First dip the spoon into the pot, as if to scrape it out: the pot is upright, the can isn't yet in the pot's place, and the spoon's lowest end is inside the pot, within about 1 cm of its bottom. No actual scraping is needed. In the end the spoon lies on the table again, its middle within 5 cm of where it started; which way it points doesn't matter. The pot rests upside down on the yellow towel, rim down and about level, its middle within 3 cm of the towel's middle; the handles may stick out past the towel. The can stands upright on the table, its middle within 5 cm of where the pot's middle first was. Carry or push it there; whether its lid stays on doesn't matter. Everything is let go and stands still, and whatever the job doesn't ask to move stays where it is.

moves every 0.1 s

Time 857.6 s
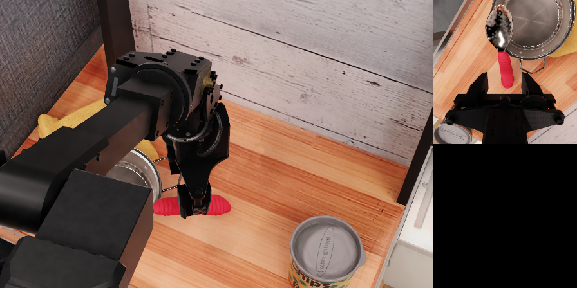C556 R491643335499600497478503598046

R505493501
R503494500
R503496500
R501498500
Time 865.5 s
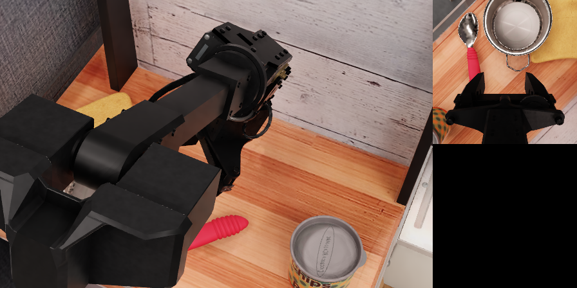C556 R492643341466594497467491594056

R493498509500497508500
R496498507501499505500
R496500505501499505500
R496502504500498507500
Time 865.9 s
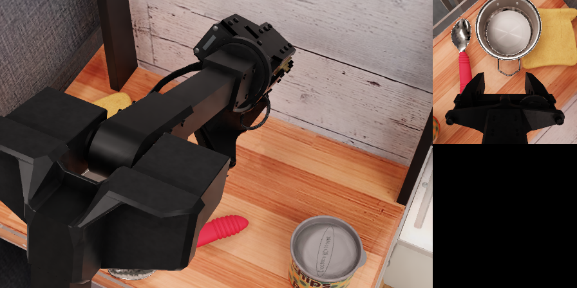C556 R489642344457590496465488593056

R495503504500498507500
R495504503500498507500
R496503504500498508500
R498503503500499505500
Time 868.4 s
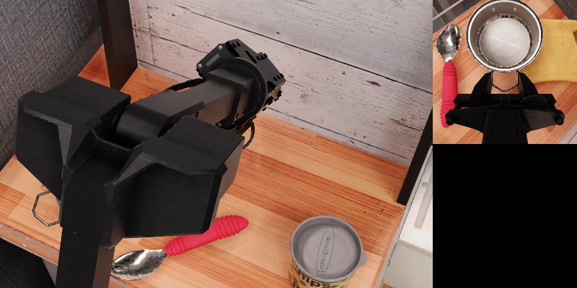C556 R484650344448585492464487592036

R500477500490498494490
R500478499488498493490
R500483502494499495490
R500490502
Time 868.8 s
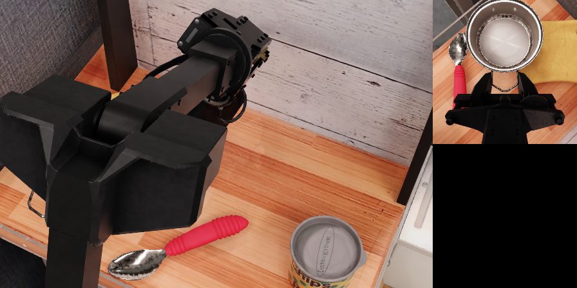C556 R483646344454587481462500593036

R501494500
R501495499
R501495499
R501495500
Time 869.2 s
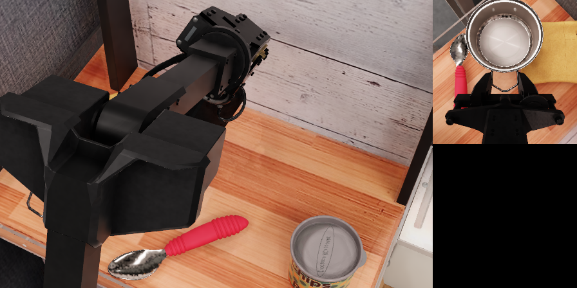C556 R483645344454587480462501593036

R501497500
hold
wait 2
R499487500508497497490
R498475501515494494490
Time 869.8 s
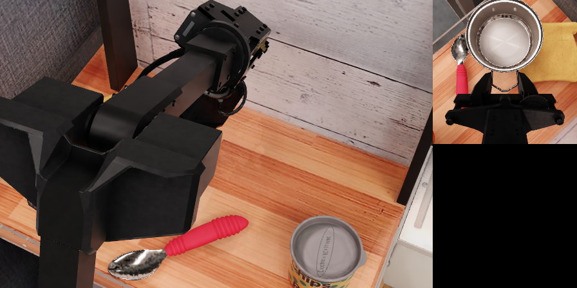C556 R484641344456589484461497592036

R497468503519493492490
R495469503519493492490
R495472503518493491490
R495473503518493491490
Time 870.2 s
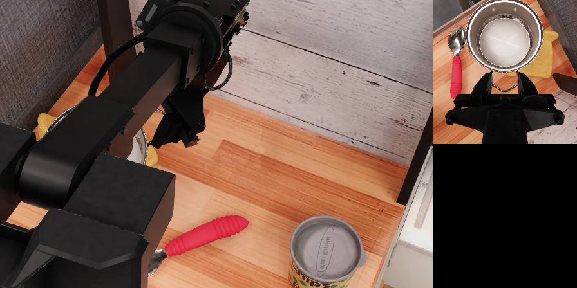C556 R482629345466594504451479585036

R494475504519492492490
R494476504519493492490
R493476504518494493490
R492477504518493493490
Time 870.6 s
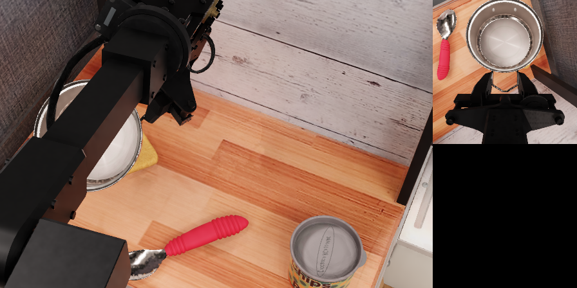C556 R481620347475594524440466572036

R492479505519493493490
R491480505519494493490
R492482505519494493490
R492483505519493493490
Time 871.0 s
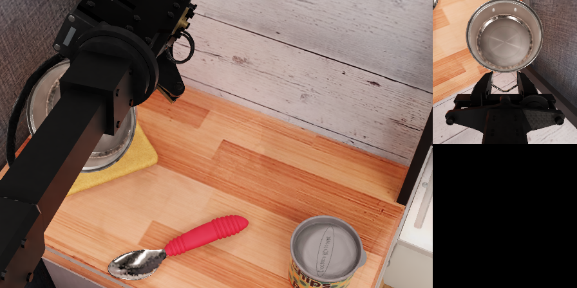C556 R479614348480588543431457558036

R492485505518494493490
R492486505518494493490
R491489505519494493490
R491490505519494493490
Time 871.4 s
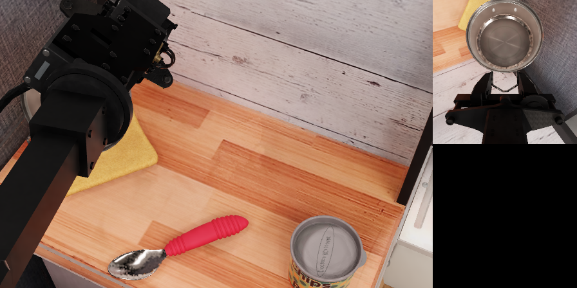C556 R475610350483575564420452536036

R492493505518494493490
R492495505518494493490
R493497504516495494490
R495498503515496495490
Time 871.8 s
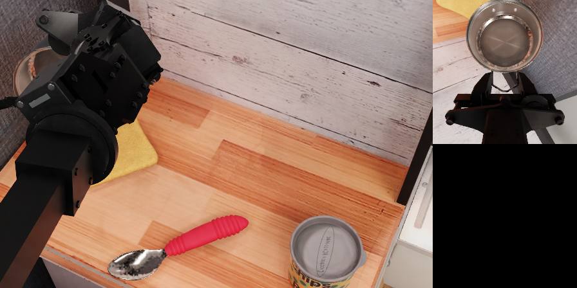C556 R472608352481558579413452514036

R496502503513497495490
R497504503511498496490
R496507502509497496490
R496508503509497497490
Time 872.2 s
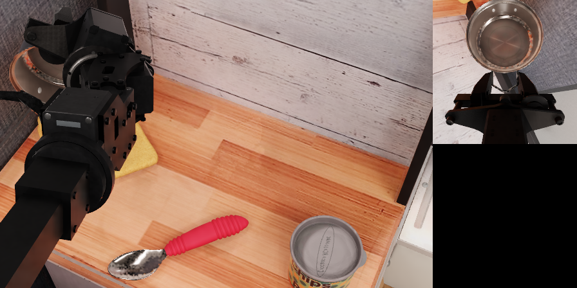C556 R470606353479542588410457500036

R496510503509497497490
R497510502509498496490
R497512502511497496490
R496513503512496495490
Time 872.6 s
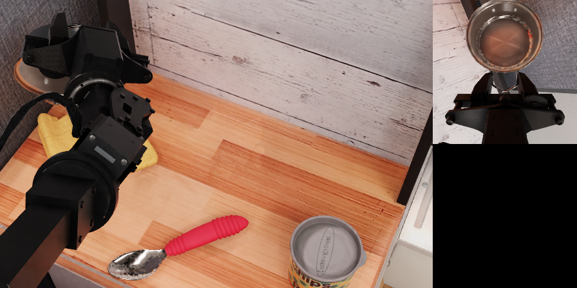C556 R469608355477527594407465488036

R498517503513496495490
R500519503514496494490
R501522502514497494490
R500525502514497494490
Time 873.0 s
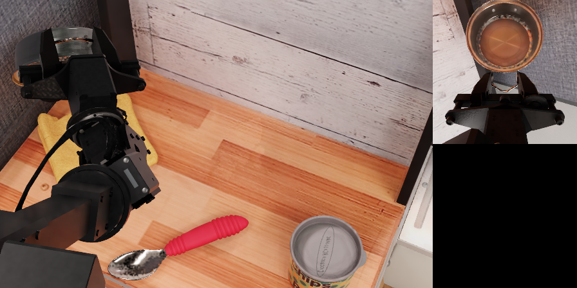C556 R466612355470508595407477473036

R503522502511498495490
R504519503507499497490
R505516504506500497490
R504514503508500497490
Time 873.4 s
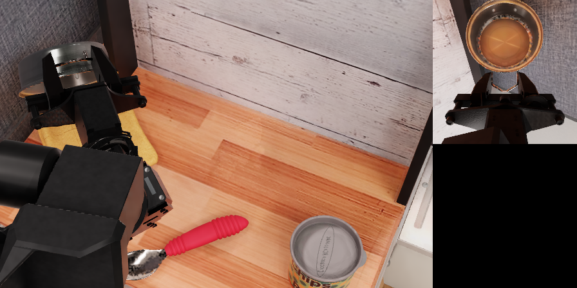C556 R464619356464494593408488464036

R503521503512498495490
R502530503514496493490
R504536500506498495505
R506538497497500497500
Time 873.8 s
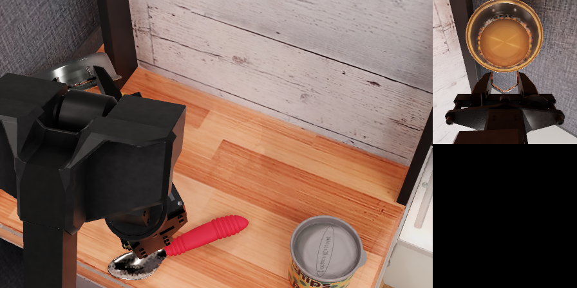C556 R464627357459482590409499459036

R507527493492501497500
R508517492490502496500
R507515490488502495500
R508517488486502495500
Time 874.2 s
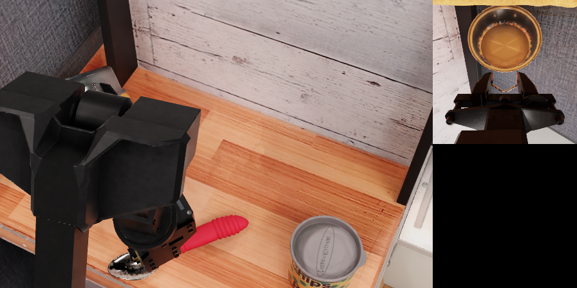C556 R465632354458491590409501458037

R509522487483502494500
R509527486480502493500
R508520490486502495500
R506518491488501496500
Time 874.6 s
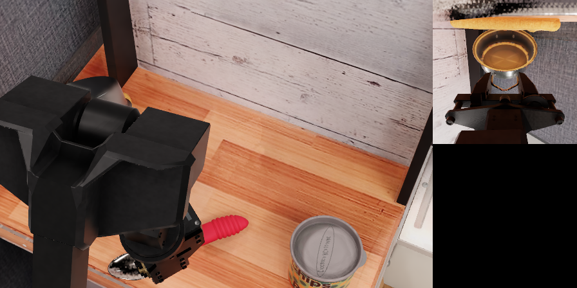C556 R467638351459510590409502458037

R506522491486501495500
R505522491485502495500
R504516493490502497500
R503514494491501497500
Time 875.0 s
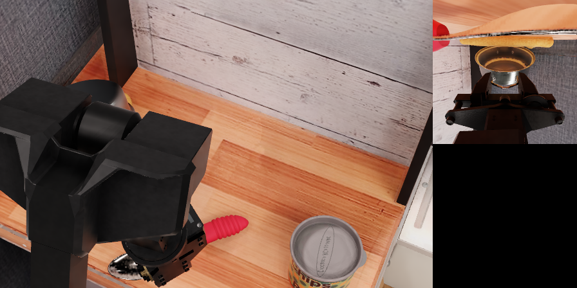C556 R468643349460523589409502459037

R502515495491500497500
R502515496491500497500
R502515496491500497500
R501514496491500496500
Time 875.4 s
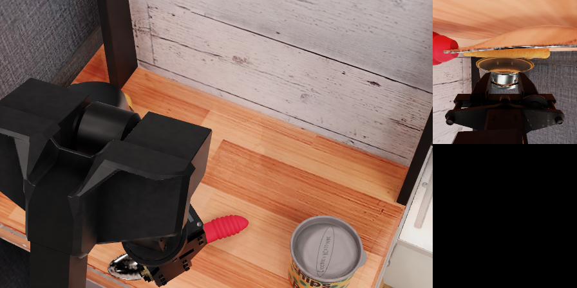C556 R469646348461531587409502459037

R501515496491500497500
R501511497494500498500
R500508497496500499520
R499507497496500499520
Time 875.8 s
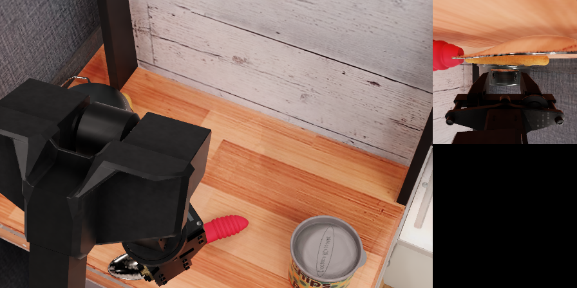C556 R469648348463537585409502459048

R500505498497500499513
R500505498
R499505497
R499504498
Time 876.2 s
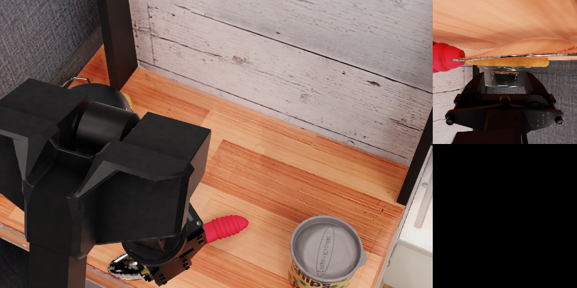C556 R469649348463538585409502459055

R499503498
hold
hold
hold
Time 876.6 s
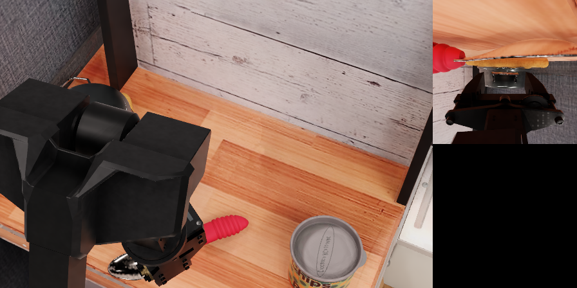C556 R469649348463539584409502459055

hold
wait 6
R505491490
R509482480499501501500
R517477483492506499500
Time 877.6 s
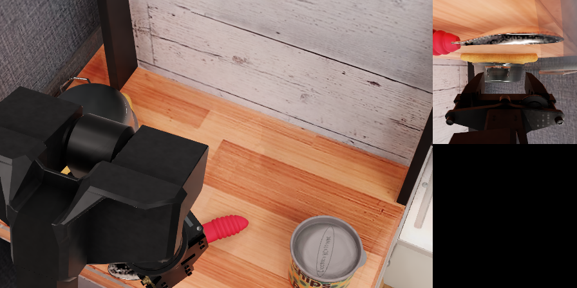C556 R469647343461543581410498457055

R522477490487509495500
R527474491489508493481
R531476488490507494481
R525484493495506496489
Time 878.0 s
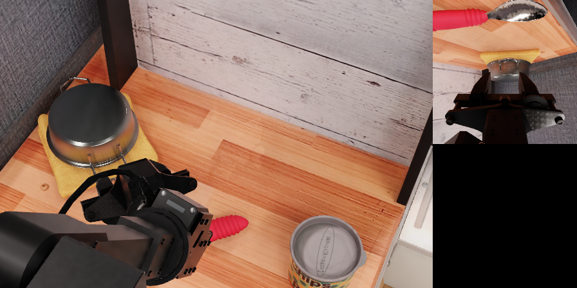C556 R476641337468561573407495463038

R526487490496505497500
R529489483491504498500
R526489488495505498500
R528490488496506497500
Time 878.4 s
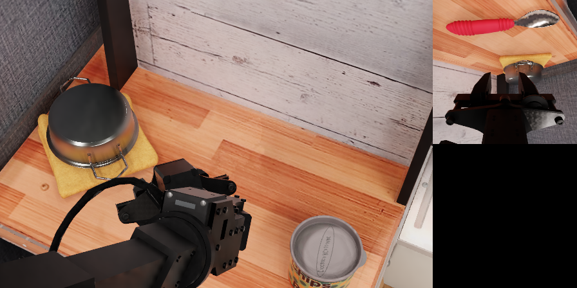C556 R486638332476571566405497468037

R529493481492505498500
R535491479491506497500
R536492478491506498500
R536495477491506498500
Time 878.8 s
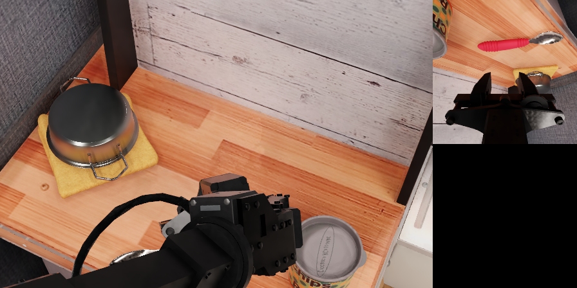C556 R497636325481580556404496472037

R536497477490507498500
R524497485494505499500
R524499485494505499500
R527502479489505499500
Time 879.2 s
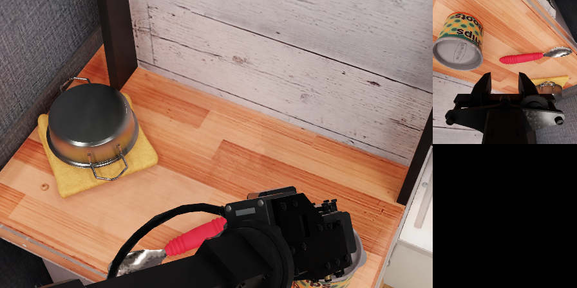C556 R506635319486586550403498476037

R532502477489506498500
R521502485493504500500
R517503486493504500500
R517505486491504499500
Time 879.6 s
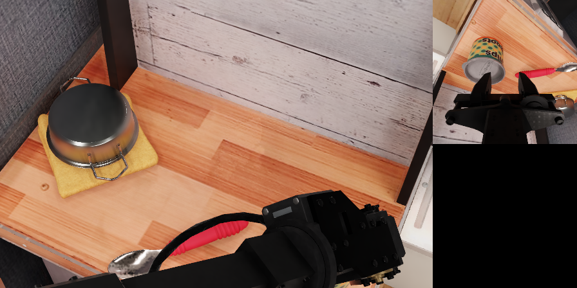C556 R515635313492592539402500480037

R517505487492505500500
R514504489493504500500
R511504491495503500500
R508504493495503500500
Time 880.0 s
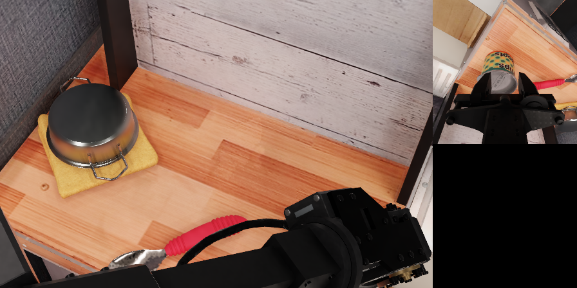C556 R521637310496595530401501485037

R506506494494503500500
R506507496494503499500
R506507497494503499500
R505507497493502499500
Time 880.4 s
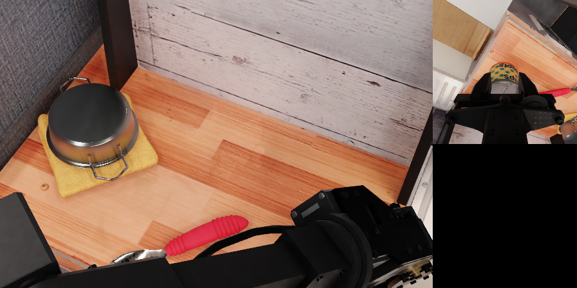C556 R523639307498598520401500489037

R503506499495501499500
R501503501
hold
hold
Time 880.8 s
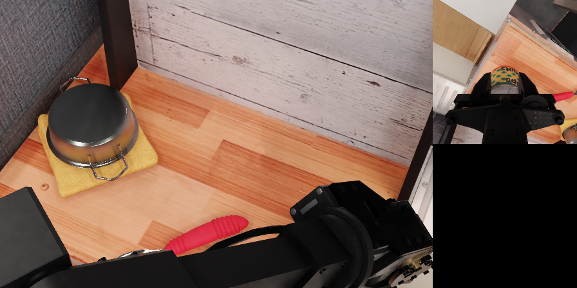C556 R524640307499598518401501489037

hold
R499513498499500501500
R496526496499500502500
R494530498499500503500
R493528501499500503500
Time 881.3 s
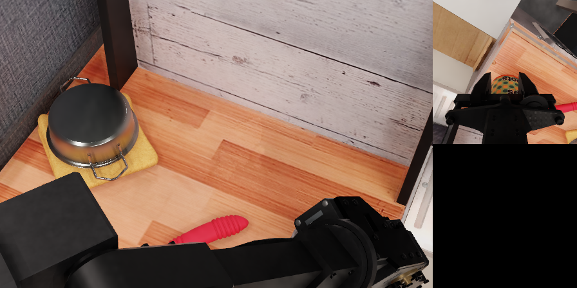C556 R525648307500599517400502491037

R497517509
R499507516501501501500
R499502519501500501500
R499500519500498502500
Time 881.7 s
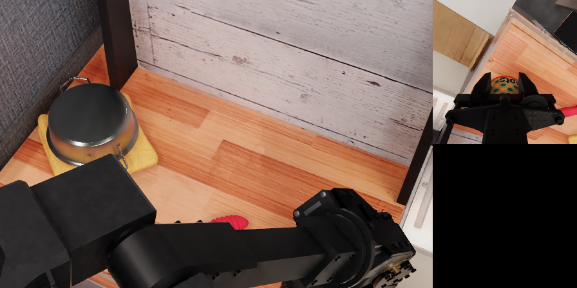C556 R524652311499599516401501489037

R496501523
R494501528
R490501532500497501500
R487501534500496501500
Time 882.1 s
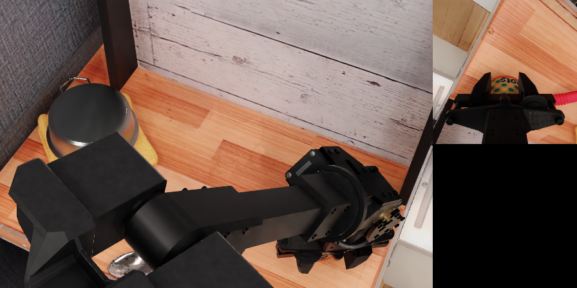C556 R523651322499599517401501489037

R486501535500496501500
R485501534500496501500
R490501521499497501500
R491501518
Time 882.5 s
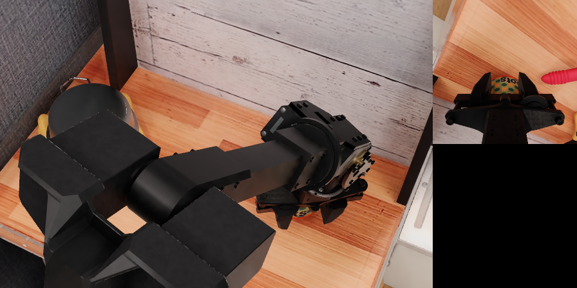C556 R519651332499598518401501486037

R491502519
R490502520
R492501512
R494501509
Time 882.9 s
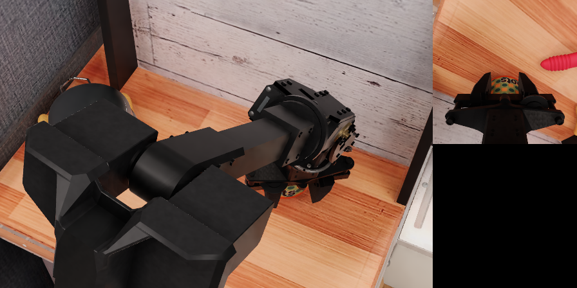C556 R517652339499598517401501486037

R494501510
R494501510
R494501508
R495500507
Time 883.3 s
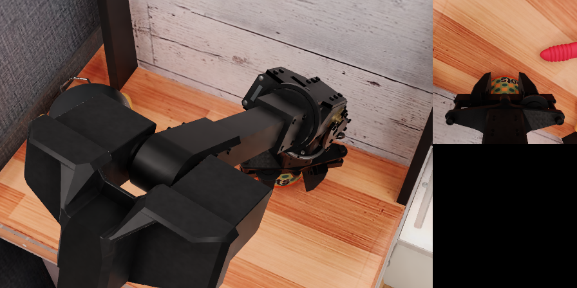C556 R516652342498599517401501486037

R495501507
R495500508
R496500507
R497501503
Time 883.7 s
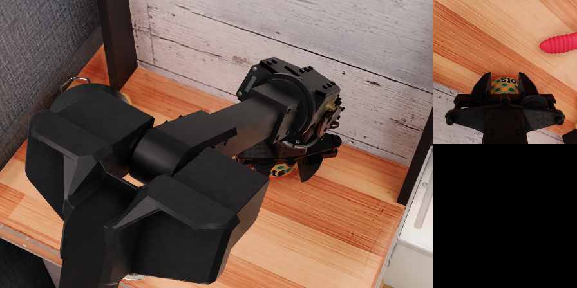C556 R515652345498599517401501486037

R498501501
R498501500
R497501499
hold
R498501500
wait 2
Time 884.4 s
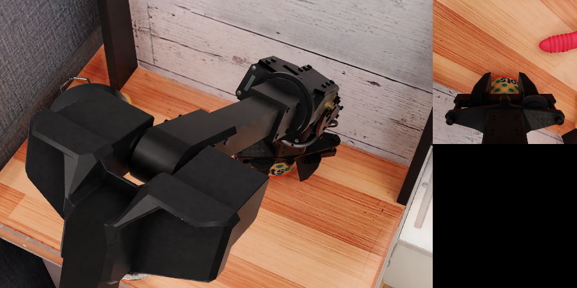C556 R514652345498599517401501486037

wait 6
R501494489
R504487479501500499500
R504475478501500499519
R507461483502501499519
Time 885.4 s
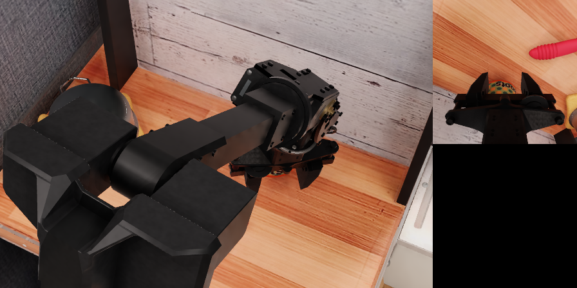C556 R513647340496599515401499485050

R509451490502502498511
R509446495502503498500
R509462499503503497500
R508484499503502497500
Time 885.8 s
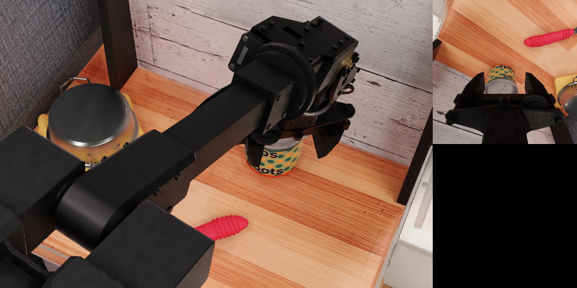C556 R514632339498599517401500484055

R505496497
R505498497
R505498497
R505498497
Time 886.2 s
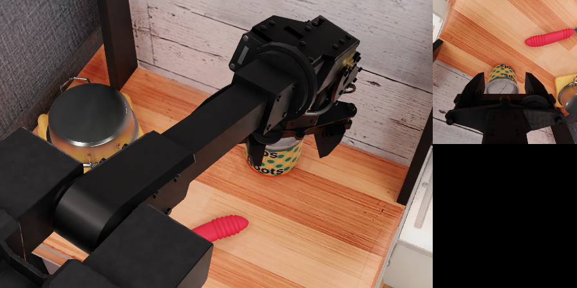C556 R514632338498599517401501485055

R504499497
R502499499
hold
hold
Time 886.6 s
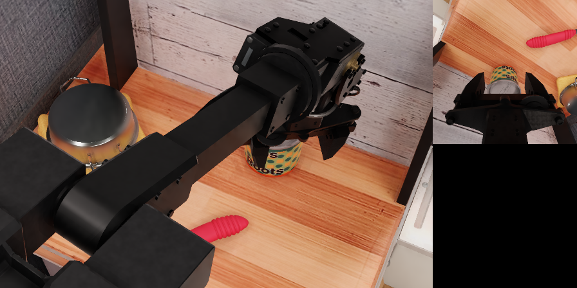C556 R515632338498599517401501485055

hold
hold
hold
hold
